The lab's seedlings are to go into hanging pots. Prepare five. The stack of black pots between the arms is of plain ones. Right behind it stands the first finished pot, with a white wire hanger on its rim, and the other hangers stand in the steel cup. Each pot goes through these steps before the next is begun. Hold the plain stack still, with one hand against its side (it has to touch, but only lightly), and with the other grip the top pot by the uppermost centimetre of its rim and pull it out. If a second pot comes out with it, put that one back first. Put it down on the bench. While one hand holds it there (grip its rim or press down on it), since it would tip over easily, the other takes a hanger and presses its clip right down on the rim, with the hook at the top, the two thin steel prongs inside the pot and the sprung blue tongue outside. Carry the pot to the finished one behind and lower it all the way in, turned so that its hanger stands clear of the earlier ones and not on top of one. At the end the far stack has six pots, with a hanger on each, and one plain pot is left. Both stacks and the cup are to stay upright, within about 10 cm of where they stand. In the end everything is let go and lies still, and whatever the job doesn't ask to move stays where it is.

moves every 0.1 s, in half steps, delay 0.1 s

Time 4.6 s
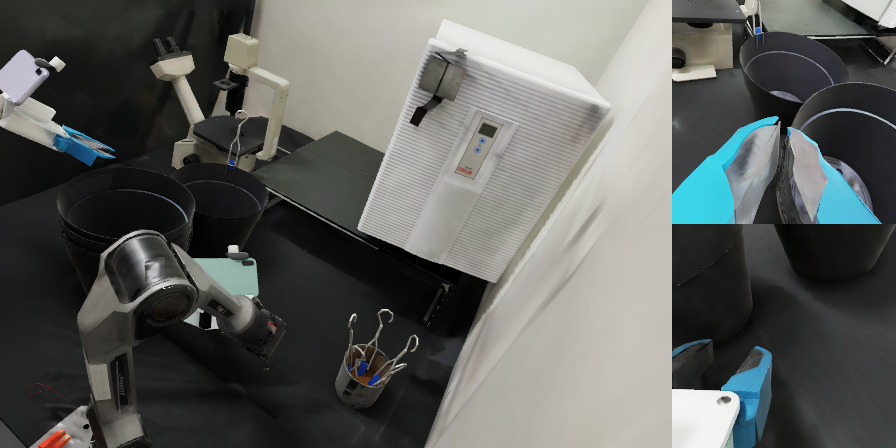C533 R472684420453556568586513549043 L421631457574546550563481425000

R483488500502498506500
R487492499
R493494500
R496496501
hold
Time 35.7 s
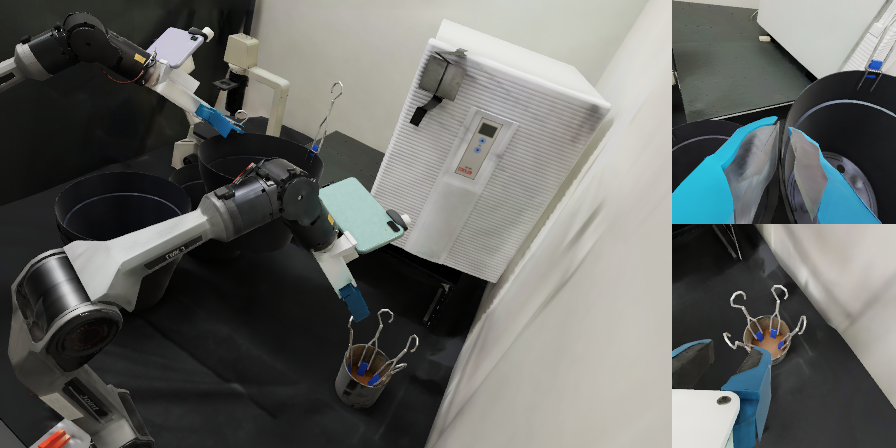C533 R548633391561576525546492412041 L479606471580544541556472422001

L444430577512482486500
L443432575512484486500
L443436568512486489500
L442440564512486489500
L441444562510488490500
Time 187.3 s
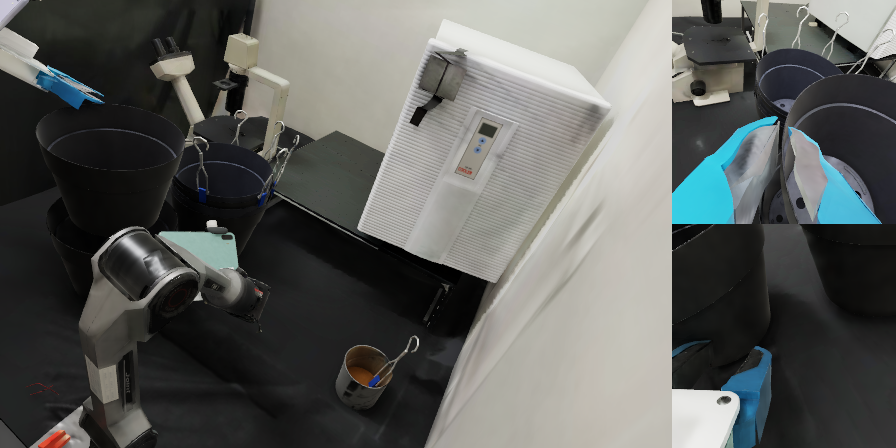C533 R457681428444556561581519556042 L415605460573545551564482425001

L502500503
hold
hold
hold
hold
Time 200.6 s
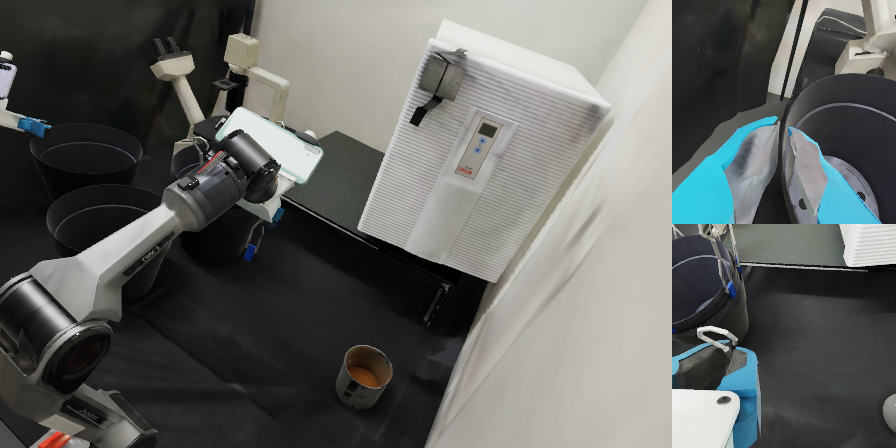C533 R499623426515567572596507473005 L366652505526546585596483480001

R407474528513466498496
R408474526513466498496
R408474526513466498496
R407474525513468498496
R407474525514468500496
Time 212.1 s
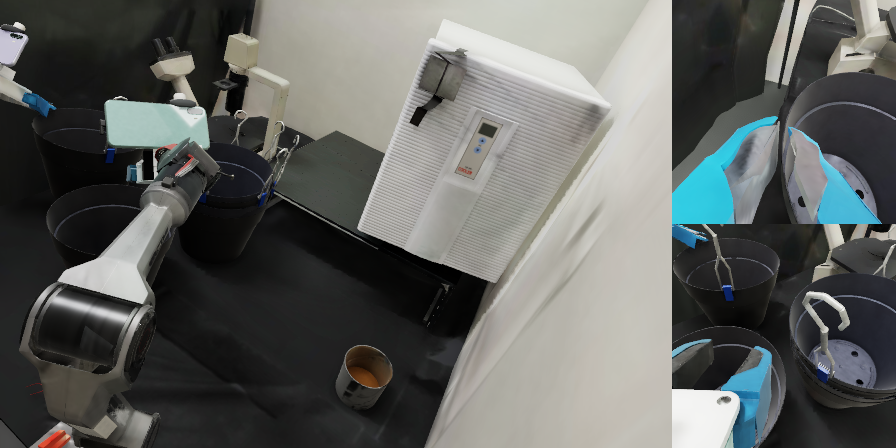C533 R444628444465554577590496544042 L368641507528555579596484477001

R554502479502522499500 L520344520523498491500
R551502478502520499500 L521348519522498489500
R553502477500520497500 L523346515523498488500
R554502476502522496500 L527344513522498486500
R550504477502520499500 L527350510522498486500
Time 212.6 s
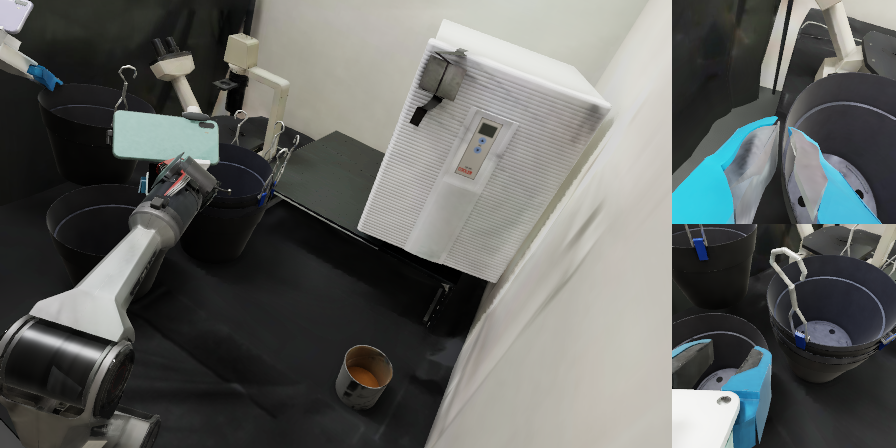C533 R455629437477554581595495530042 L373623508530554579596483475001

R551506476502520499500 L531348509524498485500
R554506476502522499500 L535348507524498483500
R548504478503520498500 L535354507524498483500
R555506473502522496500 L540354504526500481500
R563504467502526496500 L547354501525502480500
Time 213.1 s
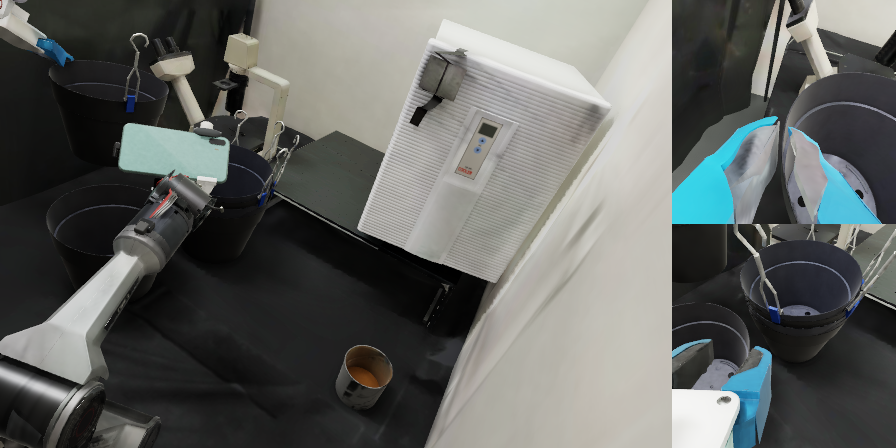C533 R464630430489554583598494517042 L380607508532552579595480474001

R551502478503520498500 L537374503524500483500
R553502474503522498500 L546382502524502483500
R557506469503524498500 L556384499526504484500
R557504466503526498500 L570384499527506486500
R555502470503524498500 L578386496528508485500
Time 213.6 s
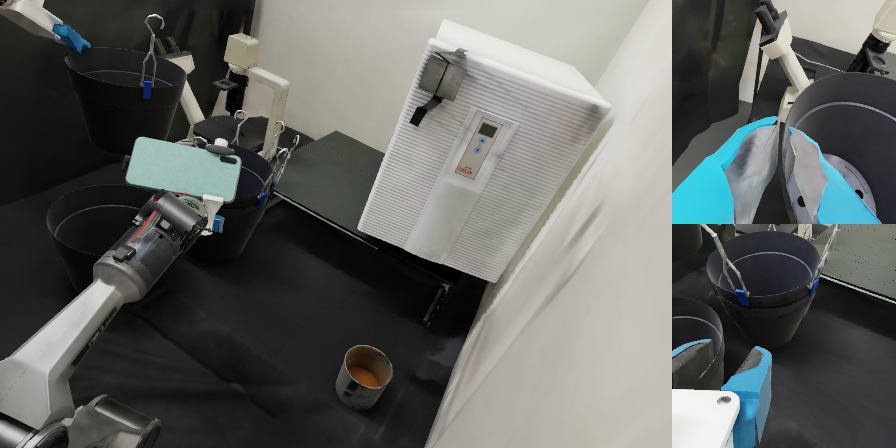C533 R475631422503553585600493501042 L390598507537549579593478470001

R536500484503514498500 L580390495527508483500
R519500496500506497500 L580394495527508483500
R507502503 L580396492528506480500
R502502503 L582398491528506480500
R502500503 L583394489526506479500
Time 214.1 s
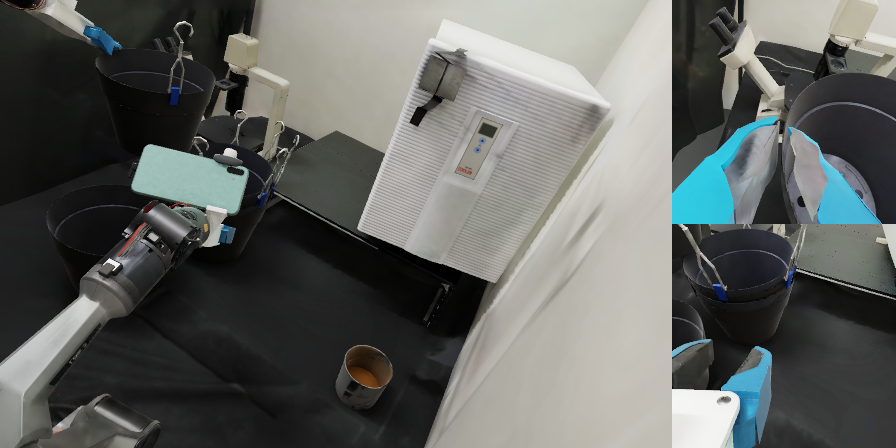C533 R480631419511552585599492492042 L407594504542546578591480463001

R501500504 L585390491528508477500
R501500504 L582394488527508476500
R501500504 L580398485527508476500
L583398482528508477500
L583398482528510477500
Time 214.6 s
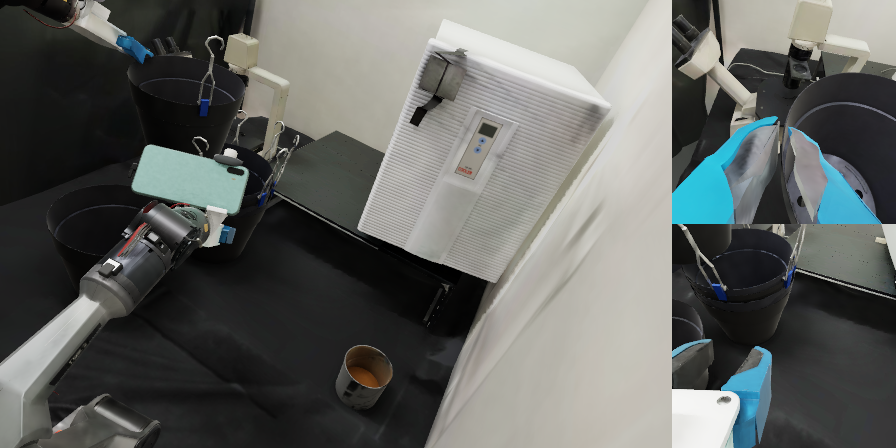C533 R480631419511552585599492492042 L425592502546542578589482458001

R501496502 L557398486525508477500
R501496502 L550404487525508477500
R501496502 L544406486525508480500
R501496502 L546406485525508480500
R501496502 L540410486523508481500
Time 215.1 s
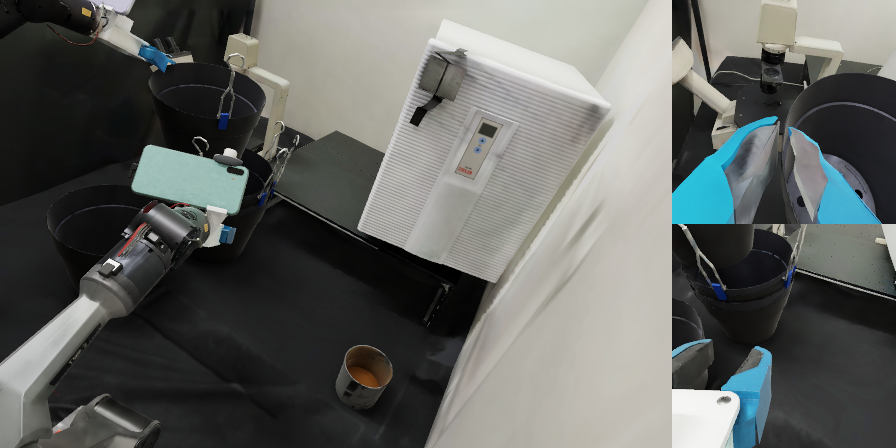C533 R480631419511552585599491493042 L436591499549539578587485453001

L534410486520508480500
L528408487519508479500
L522408486519506479500
L518412487519506479500
L519414489519506479500
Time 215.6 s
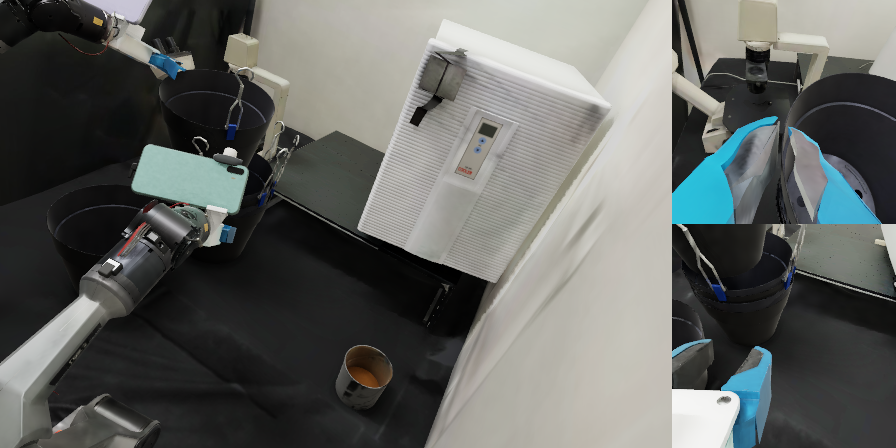C533 R480631419511552585599491492042 L442593497551538577586488450001

L521414488518506480500
L520410486519508479500
L513406488518506477500
L508408494516506478500
L505404494517504476500
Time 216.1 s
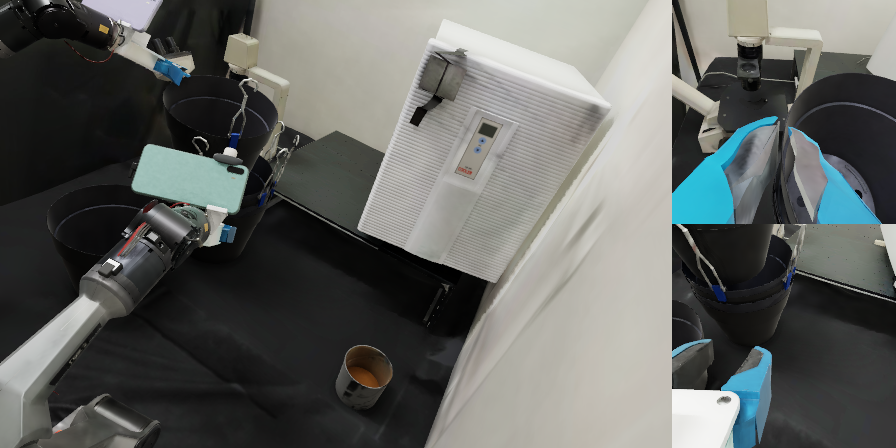C533 R480631419511552585599491492042 L445594496551539577585489449001

L504404495518504477500
L504408495516504478500
L505406494516504478500
L504414495515504480500
L505438497511504485500
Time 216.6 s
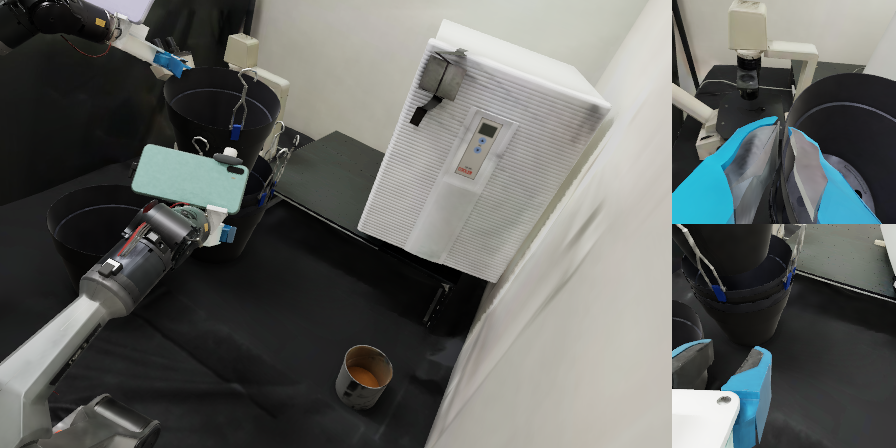C533 R480631419511552585599491492042 L445588495553534578584487448001

L503466498507502490500
L500482497504502495500
L499492498
hold
hold
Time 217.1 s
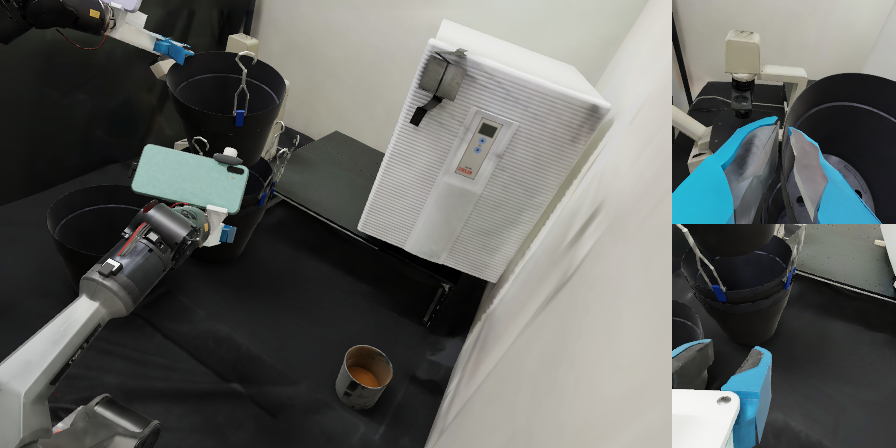C533 R480631419511552585599491492042 L446582495556527578583485446001

hold
L503520505495500503500
L507538507487502507500
L513556515485502506500
L518574522481502508500
L523588525483502510500
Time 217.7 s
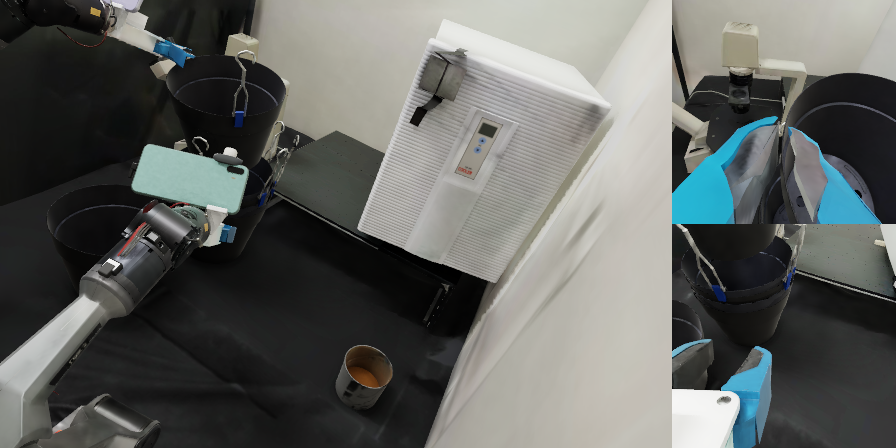C533 R480631419511552585599491492042 L446584495557530577582483445001

L523596525481500511500
L521594526484500512500
L523586528484500509500
L518586529489498508500
L514586527491498509500
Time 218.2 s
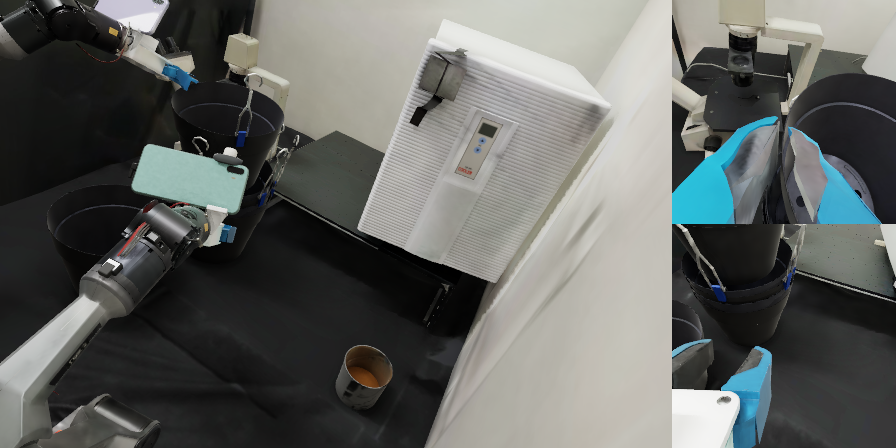C533 R480631419511552585599491492042 L448600501554542573584482448001

L512586516493500505500
L506576508
L501564504
L501556504
L501536504
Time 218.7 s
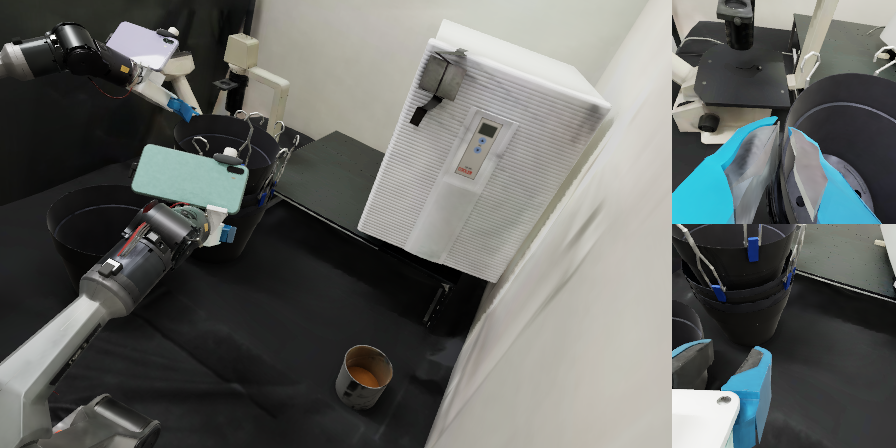C533 R480631419511552585599491492042 L450619503553547571584483448001

L501534504
L500532503
L500532503
L500526503
L498522501
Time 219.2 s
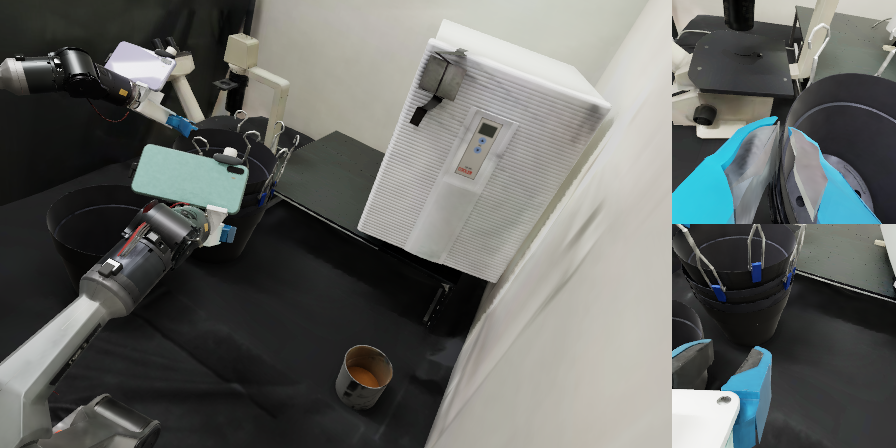C533 R480631419511552585599491492042 L451628503553546571584483449001

L497518502
L494516502501500502500
L494518502
L494522502498498504500
L494526502
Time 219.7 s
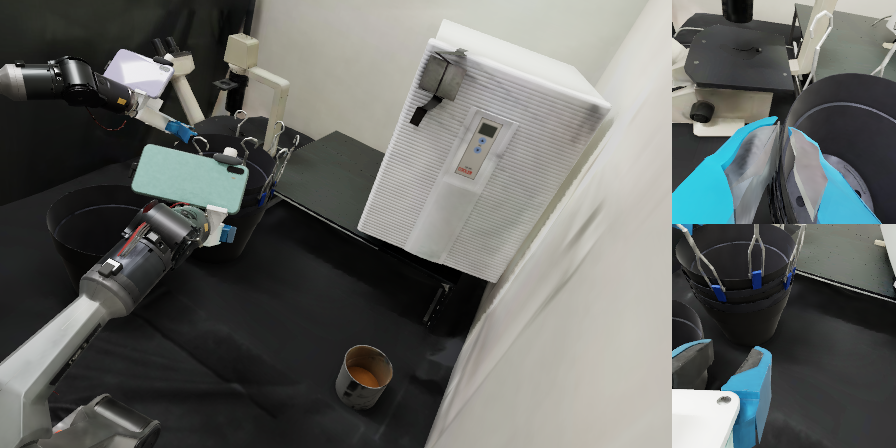C533 R480631419511552585599491492042 L451631502554545571584482448001

L494526502
L494524502
L495520503
L495514503
L497514502
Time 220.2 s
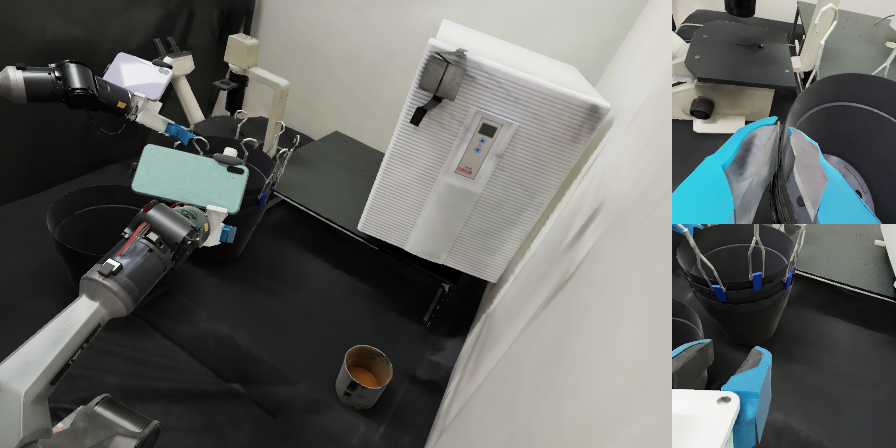C533 R480631419511552585599491492042 L450632502553546571584481449001

L495514503
L495514503
L497514502
L497512502
L497512502
L497512502
L496510501
L497510502
L497510502
L498508501
L497508500
L498508501
L498508501
L497506500
L497506500
L497504500
L498504501
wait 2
L498502501500500500534
L500500500500500500534
L502496499499500498522
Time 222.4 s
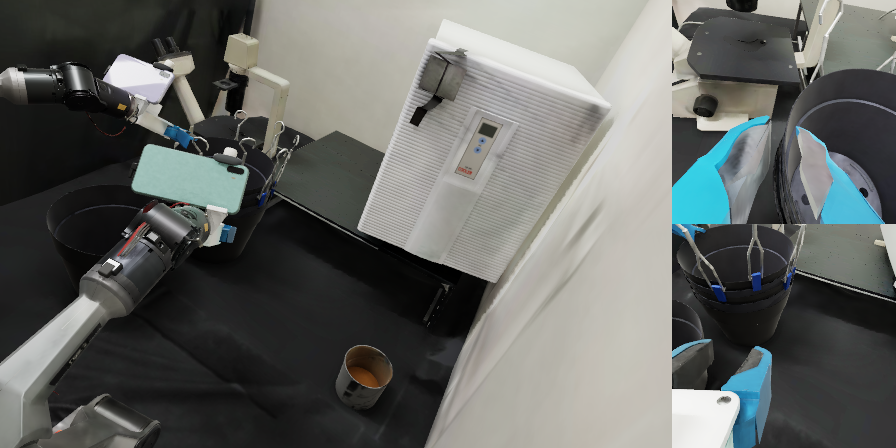C533 R480631419511552585599491492042 L449635503552547571585484449020

L506486498501502494505
L506482498501502494500
L506482498501502494500
L508484497
L508468497503500493500
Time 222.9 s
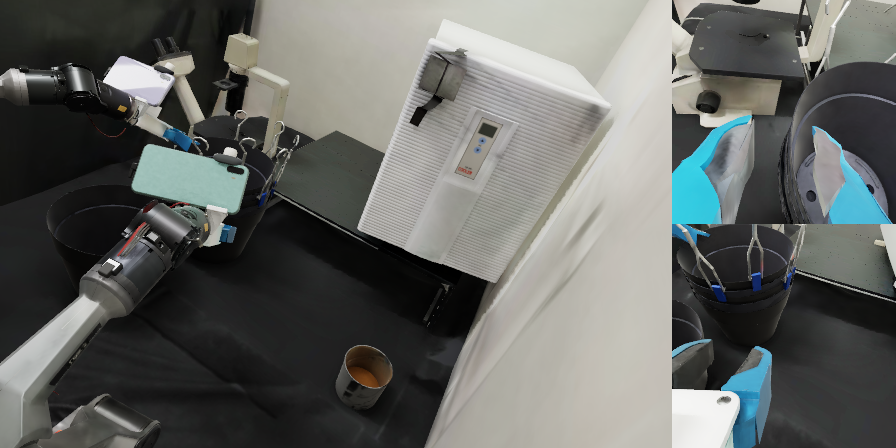C533 R480631419511552585599491492042 L449636503551548571585485449034

L506454498503500493500
L497444495504500492500
L486444490504500492500
L466450483505498494500
L448450478504498492500
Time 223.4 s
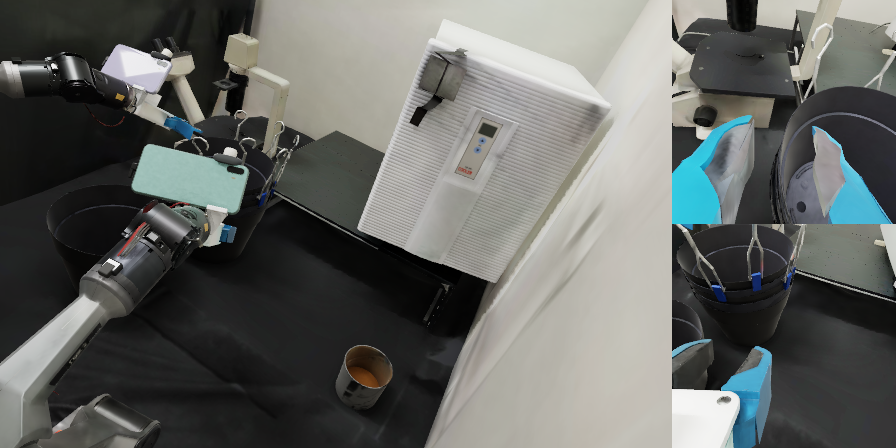C533 R480631419511552585599491492042 L449627503554543572584482449034

L434458473503496493500
L430468474504496495500
L450484482
L455492485500496497500
L459494488
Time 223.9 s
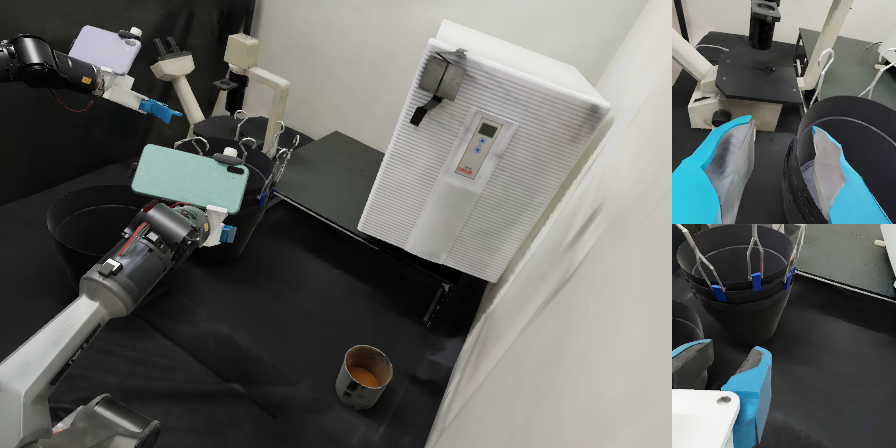C533 R480631419511552585599491492042 L438619498554539574584479449034

L459492488502496496500
L463490487
L470492489
L474494494
L477496495
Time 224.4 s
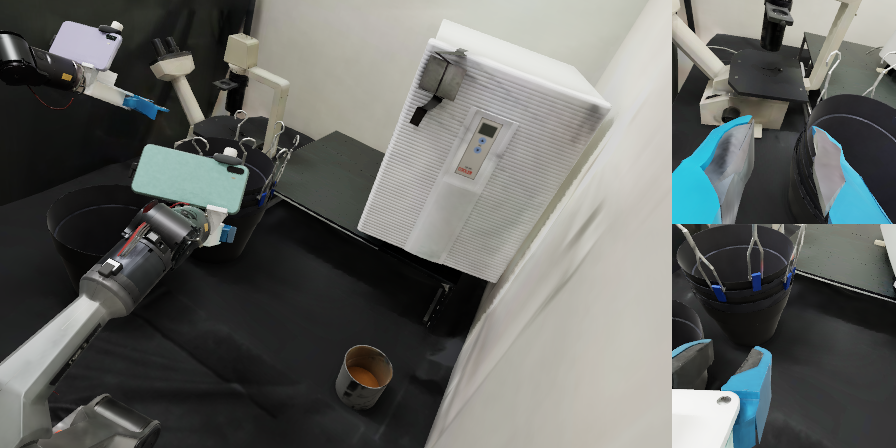C533 R480631419511552585599491492042 L431617495554537575584478451034

L480498492502498499500
L481500491
L480500492
L487498495
L490496497
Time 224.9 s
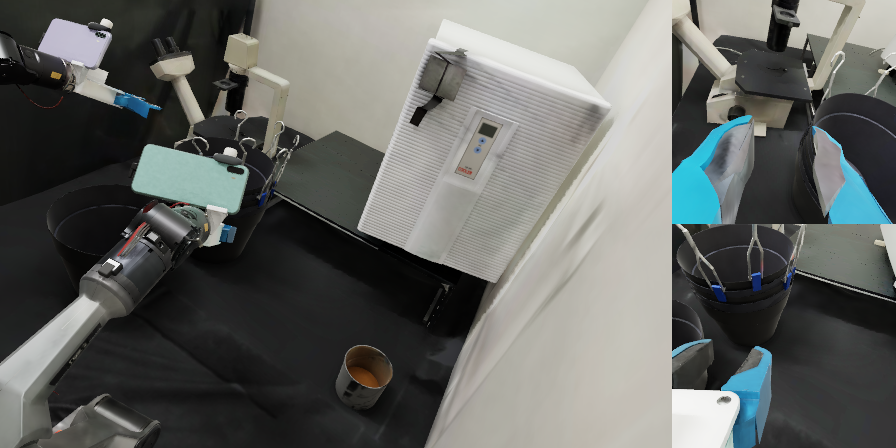C533 R480631419511552585599491492042 L428617494553537576585478451034

L496498498
hold
L496502498
L494500499
L497500500
hold
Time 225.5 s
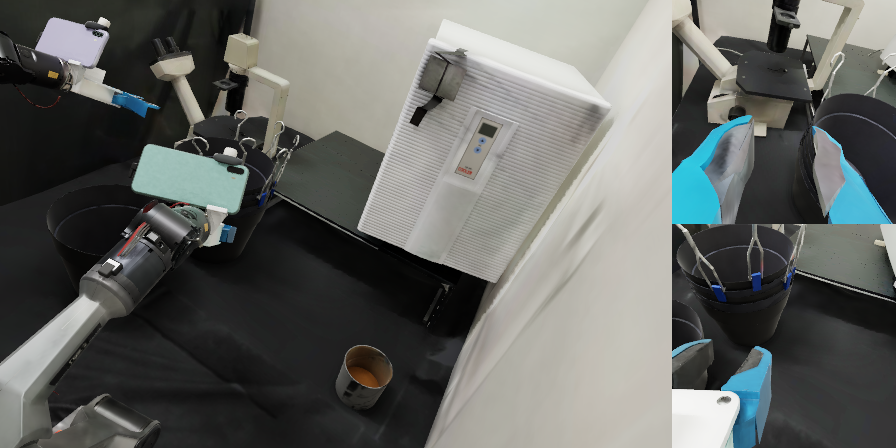C533 R480631419511552585599491492042 L427616494554536576584478451034

hold
hold
hold
hold
hold
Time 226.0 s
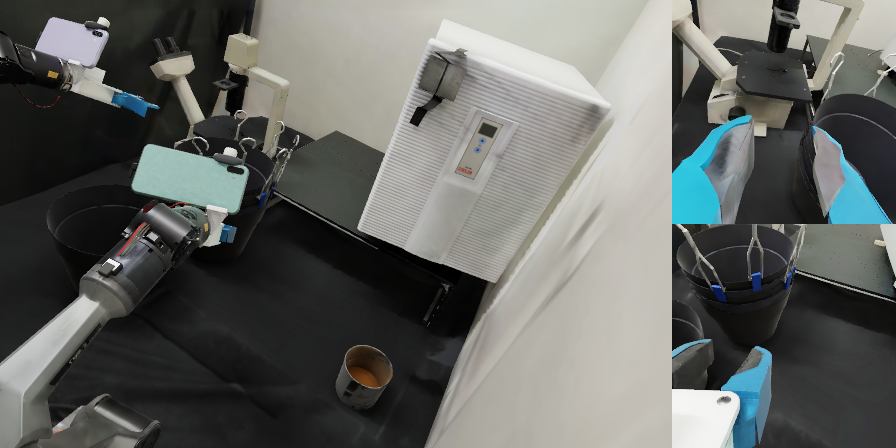C533 R480631419511552585599491492042 L427616494554536576584478451034

hold
hold
hold
hold
hold
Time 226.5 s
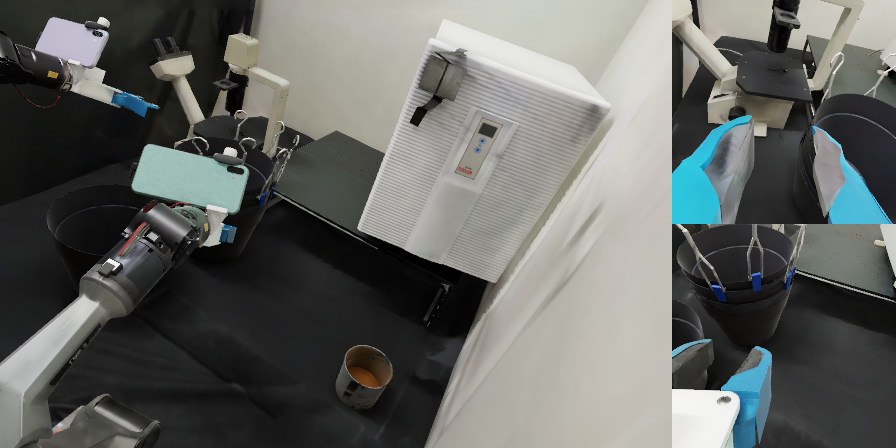C533 R480631419511552585599491492042 L427616494554536576584478451034

hold
hold
hold
hold
hold
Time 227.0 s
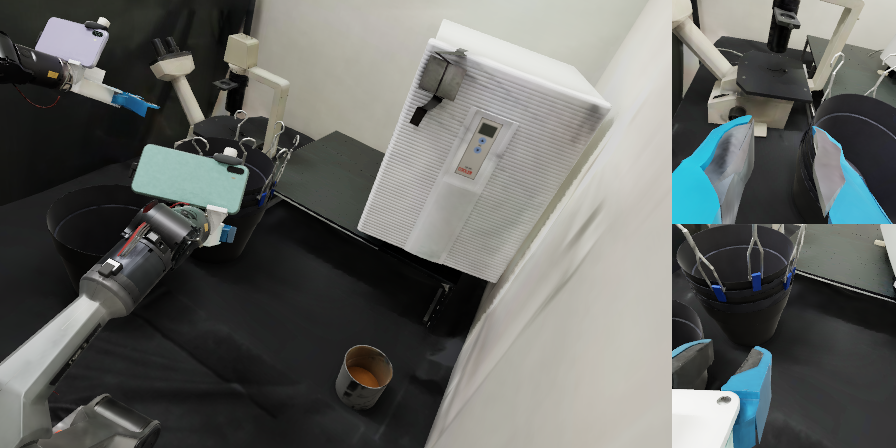C533 R480631419511552585599491492042 L427616494554536576584478451034

done
